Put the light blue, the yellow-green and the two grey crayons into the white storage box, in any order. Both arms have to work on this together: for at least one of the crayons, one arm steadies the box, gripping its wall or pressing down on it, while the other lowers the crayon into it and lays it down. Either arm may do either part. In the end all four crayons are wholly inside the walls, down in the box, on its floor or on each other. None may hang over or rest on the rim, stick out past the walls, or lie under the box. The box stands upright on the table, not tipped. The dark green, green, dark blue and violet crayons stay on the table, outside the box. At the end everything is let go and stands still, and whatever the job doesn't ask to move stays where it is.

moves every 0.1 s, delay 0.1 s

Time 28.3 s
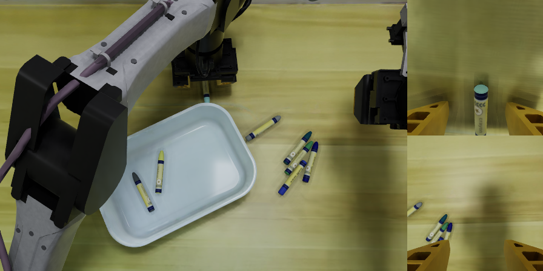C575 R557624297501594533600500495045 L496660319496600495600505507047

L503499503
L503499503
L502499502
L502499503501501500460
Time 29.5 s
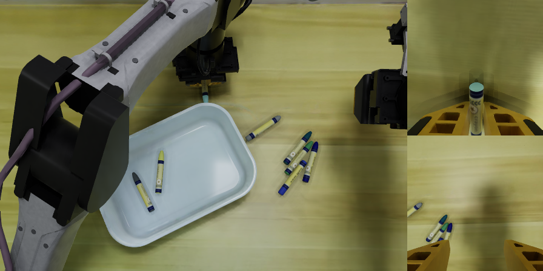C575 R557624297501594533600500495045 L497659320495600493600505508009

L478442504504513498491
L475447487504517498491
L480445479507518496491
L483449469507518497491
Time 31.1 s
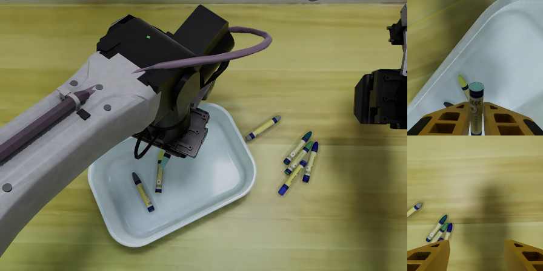C575 R557624297501594533600500495045 L486643286497600497591502459009

L503509480503510499491
L504513486503509498491
L503516484502509499491
L502514485502508499491
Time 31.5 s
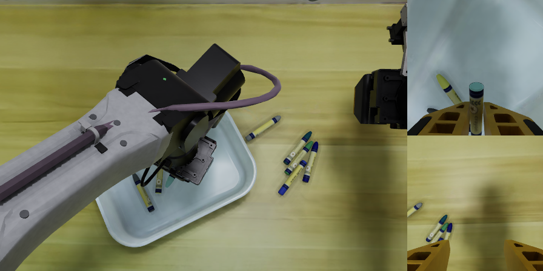C575 R557624297501594533600500495045 L488649280497600498587502451009

L502509487502507499491
L500508489501505500491
L500507492501504500491
L499508493501503500491
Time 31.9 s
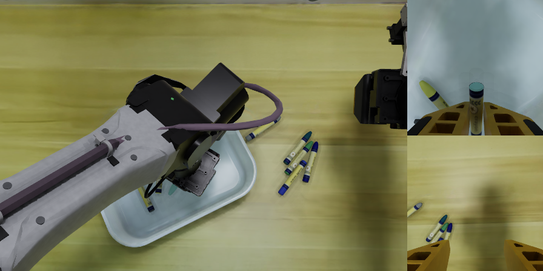C575 R557624297501594533600500495045 L489653278498600499585501447009

L498509493500503500491
L498510492500503501491
L498511492500503501491
L498510492
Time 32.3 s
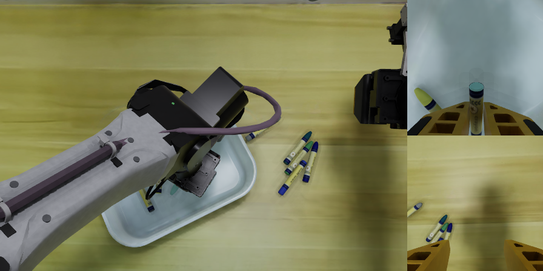C575 R557624297501594533600500495045 L490656278499600500585501447009

L497507492
L497504492
L498503493
L498502493
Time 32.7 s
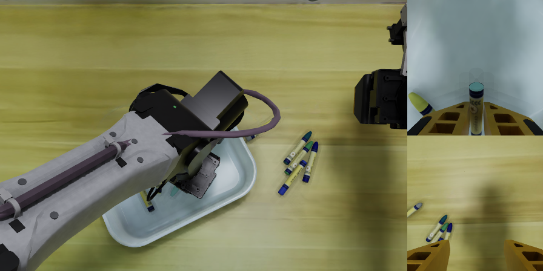C575 R557624297501594533600500495045 L490657278499600500584501446009

L498502493
L498501495
L499499498
L500497500
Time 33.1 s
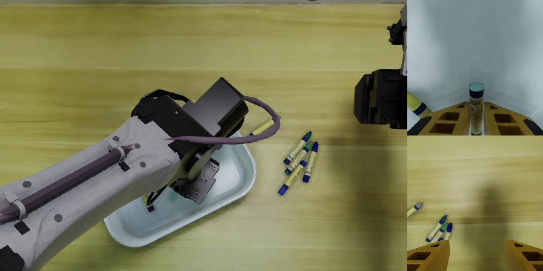C575 R557624297501594533600500495045 L489659276498600499584502445009

L500497501
L501496501
L501496501
L501497501
L501497501
hold
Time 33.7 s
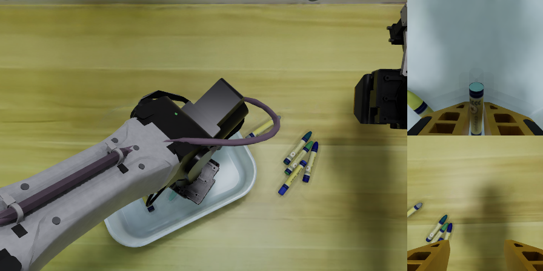C575 R557624297501594533600500495045 L489658276498600500583502444009

hold
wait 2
L500500500500500500514
L500500500500500500512
L500500500500500500509
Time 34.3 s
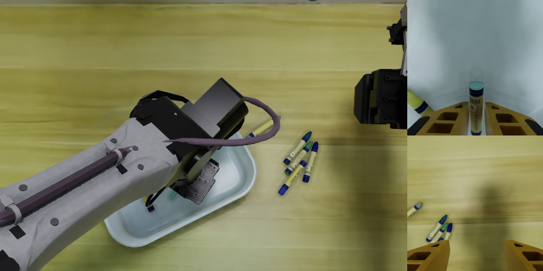C575 R557624297501594533600500495045 L489658276498600500583502444016

hold
hold
hold
L504486504
L508472508
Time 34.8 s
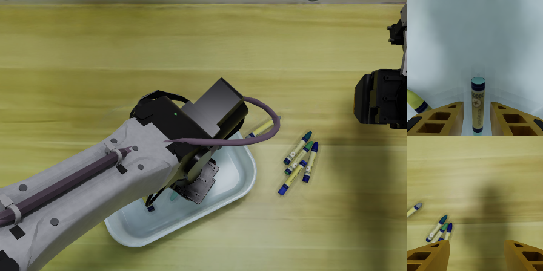C575 R557624297501594533600500495045 L489658276498600500583502444021

L516452514502503498500
L523441520505505495500
L531449523506508494500
L535463524506510494500
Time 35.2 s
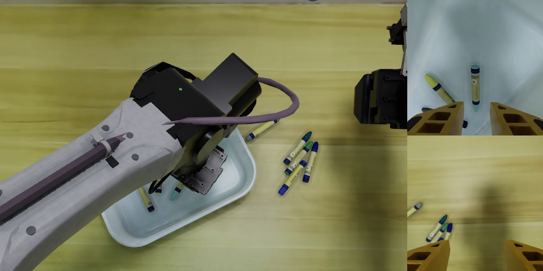C575 R557624297501594533600500495045 L493644279498600500582502442021

L534477521504511497500
L533495521502511499527
L535507523501511500527
L535510524501511500513
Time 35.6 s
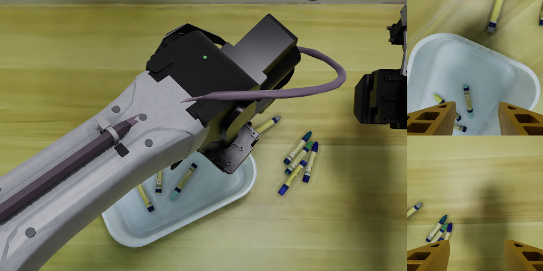C575 R557624297501594533600500495045 L504635286505600507575501434041

L536512524502511499500
L536514524502511498500
L536515524502511498500
L534519523502511498500
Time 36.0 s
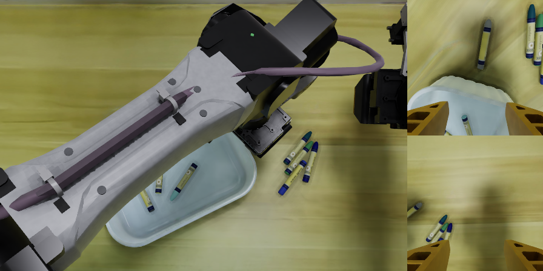C575 R557624297501594533600500495045 L515637293507599509568502426047

L530520519501510498500
L525520515500508498500
L521518513500507498500
L518515510500506498500
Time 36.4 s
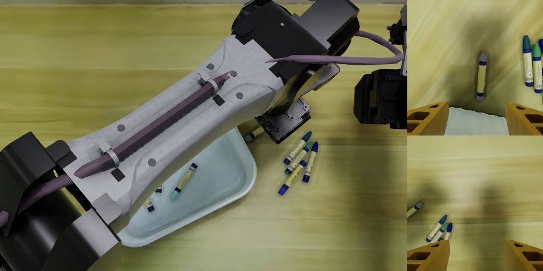C575 R557624297501594533600500495045 L522642299510599511561503421047

L514515507499504498500
L512516504499502498500
L510517503
L508519502
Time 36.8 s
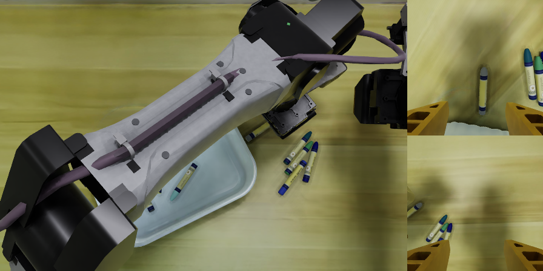C575 R557624297501594533600500495045 L525644301512598513558504419047

L506522500496501501500
L505524499496501501500
L506522499496501501500
L505517499497501500500
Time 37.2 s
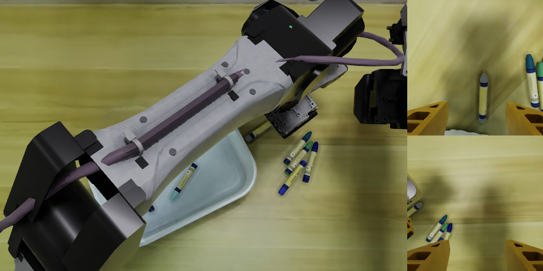C575 R557624297501594533600500495045 L526646302512598513558504419047

L504516498497501501500
L504515498497501501500
L503515498496501501500
L503515498496501501500
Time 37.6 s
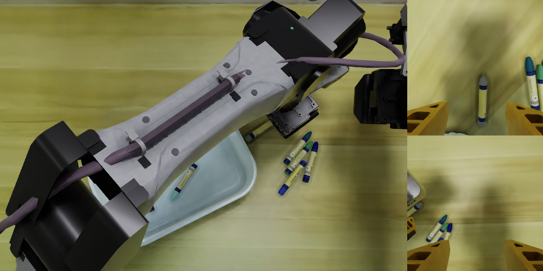C575 R557624297501594533600500495045 L527647302512598513558504419047

L503511499
L503503500
L503497501
L502496501
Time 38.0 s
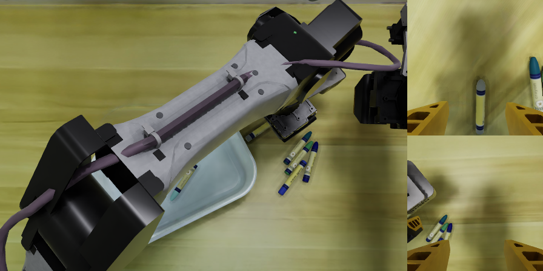C575 R557624297501594533600500495045 L527651302511599510557502418047

hold
hold
hold
hold
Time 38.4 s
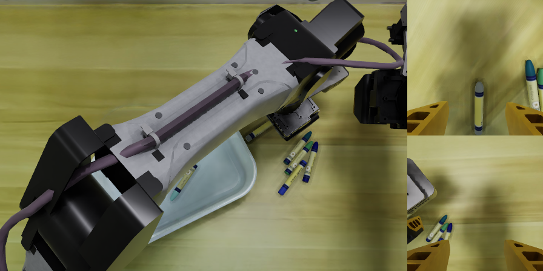C575 R557624297501594533600500495045 L528650302512599510557502418047

L497508498
L496515496500501500500
L494517495
L491517492
L493513495500502501500
L494511495
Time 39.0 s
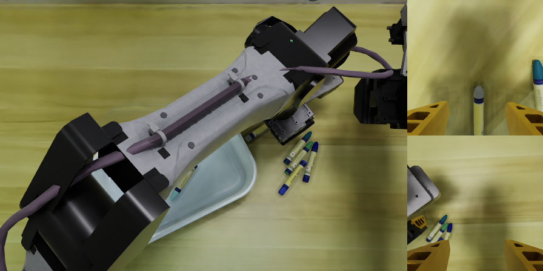C575 R557624297501594533600500495045 L527655301512599510556502417047

L494510496
L494508496
L494507496
L494507496
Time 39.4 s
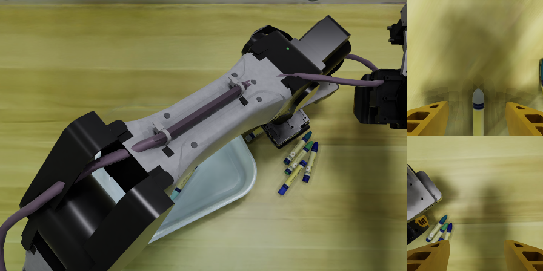C575 R557624297501594533600500495045 L526658300512599510555502417047

L494508497
L494505497
L495502497
L495501498
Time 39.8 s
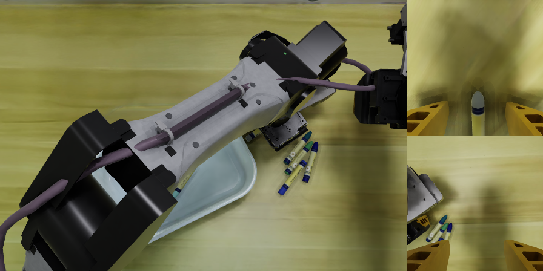C575 R557624297501594533600500495045 L526660300512599510555502416047

L495501498
L495501498
L495501498
L495501498
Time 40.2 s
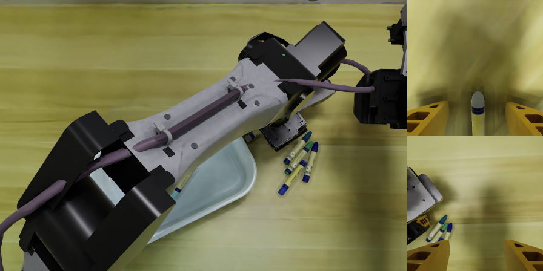C575 R557624297501594533600500495045 L526660300512599510555502416047

L496501498
L497501499
L498501500
hold
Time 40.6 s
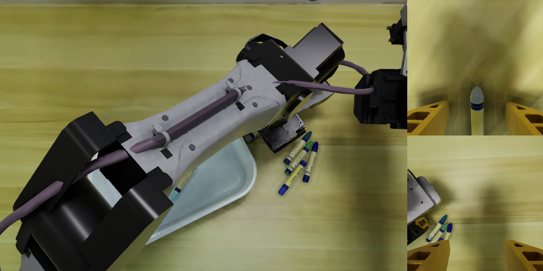C575 R557624297501594533600500495045 L525660299512599510555502416047

hold
L499501500500500500460
L499501500500500500460
L499501501500500500475
L500501501500500500490
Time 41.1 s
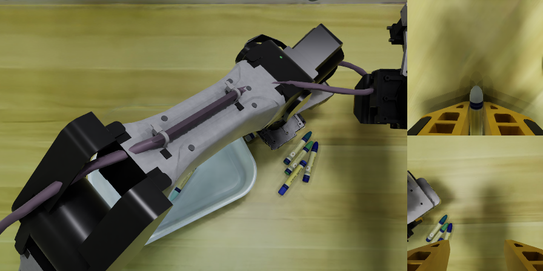C575 R557624297501594533600500495045 L525660299513599509555501416010

L500501501501500500491
L500501501501500500491
L506486506
L512472510
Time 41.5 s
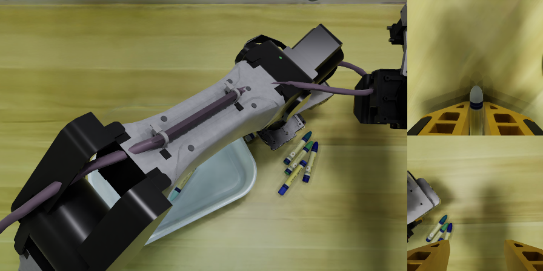C575 R557624297501594533600500495045 L525660299512599509555501416009

L518451515501503499491
L521438518503505497491
L508436510503508497491
L495440502504511496491
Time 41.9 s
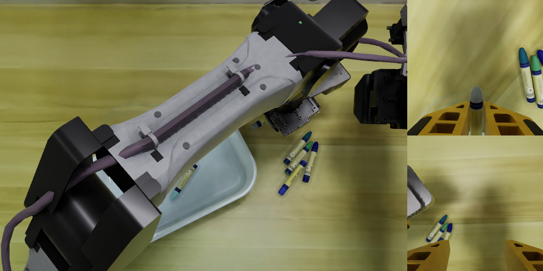C575 R557624297501594533600500495045 L527645300510599507552501415009

L481461492503512497491
L472468488503511496491
L468474485503510495491
L468484484502510495491
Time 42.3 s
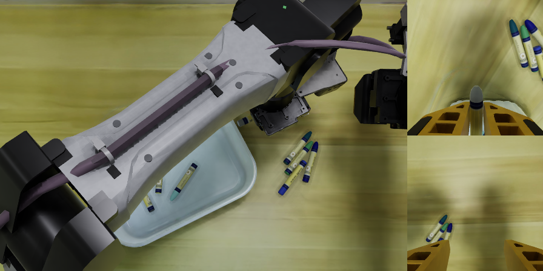C575 R557624297501594533600500495045 L519637297509599506543502410009

L468494482501511495491
L467498482501511496491
L471506484501511496491
L476512487501511495491
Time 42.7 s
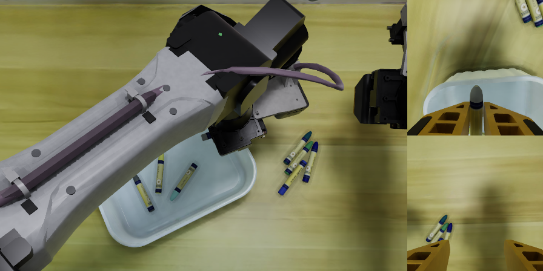C575 R557624297501594533600500495045 L506638290510599506534502406009

L478517487500511496491
L485521490500509496491
L493519494500508496491
L498515497500506496491
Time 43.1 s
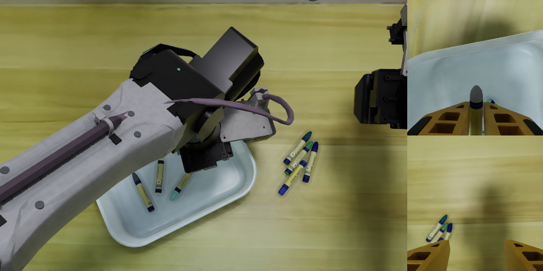C575 R557624297501594533600500495045 L498648286511599504525502403009

L500511499500505496491
L501507500500503496491
L503506500500502496491
L504506501500501496491
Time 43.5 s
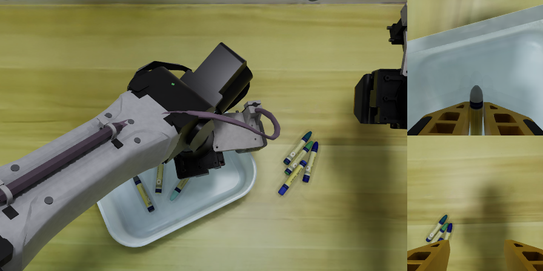C575 R557624297501594533600500495045 L496653285512599504520502402009

L504505501500500497491
L504505501499500497491
L504506501
L504508501
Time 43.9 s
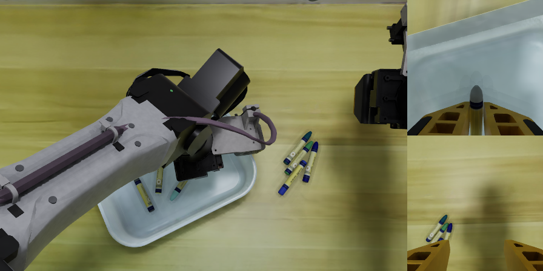C575 R557624297501594533600500495045 L496656285513599505519503402009

L503509501
L503507501
L503505500
L504502501
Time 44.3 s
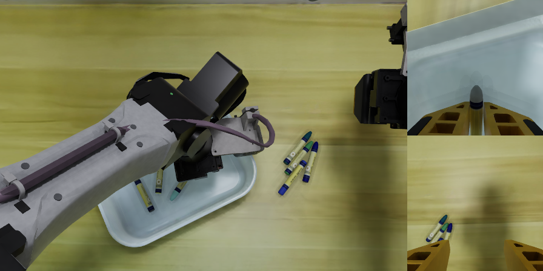C575 R557624297501594533600500495045 L496657285513599506519503402009

L504502501
L504502501
L504502501
L504501501
L504499502
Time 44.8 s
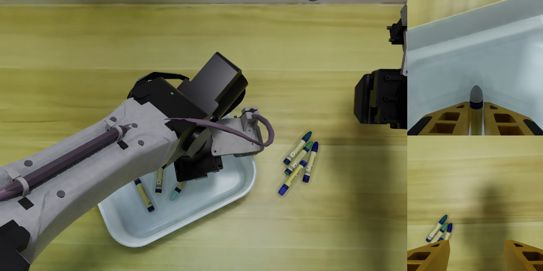C575 R557624297501594533600500495045 L496658285514599504519501402009

L503498502
L503498503
L503497503
L502497503
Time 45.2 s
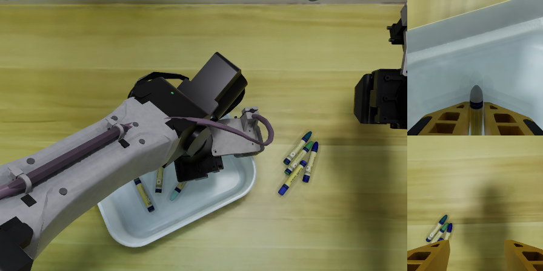C575 R557624297501594533600500495045 L497658285515599503519500402009

L502497503
L502497503
L502498502
hold
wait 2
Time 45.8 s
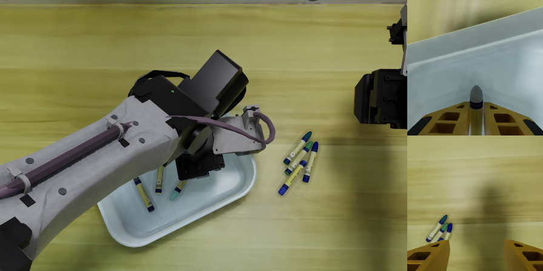C575 R557624297501594533600500495045 L497658285515599504519501402009

hold
L500500500500500500514
L499500500500500500512
L499500500500500500509
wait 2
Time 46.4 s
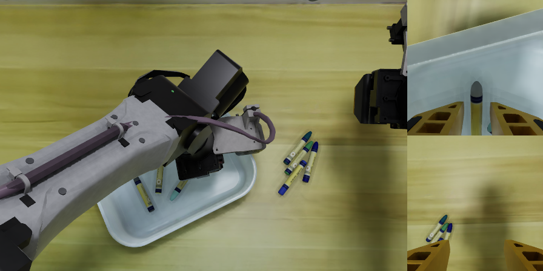C575 R557624297501594533600500495045 L497658285515599504519501402021

hold
L503487503
L506475507
L506458508
L503447507
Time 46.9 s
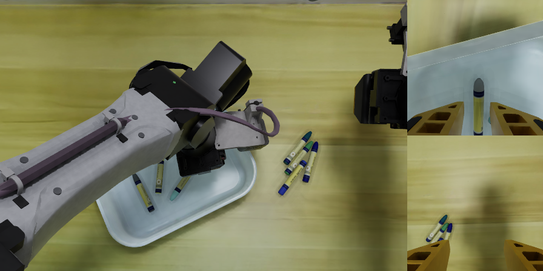C575 R557624297501594533600500495045 L498653286514599503520500402021

L492443505
L486437506504500497500
L475445504505501497539
L469455500504502497539
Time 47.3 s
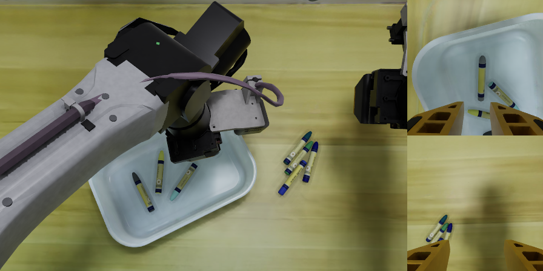C575 R557624297501594533600500495045 L494638288513599501521499402031

L477473498503503498518
L490484498502503498500
L499491496502503498500
L500493496501502498500
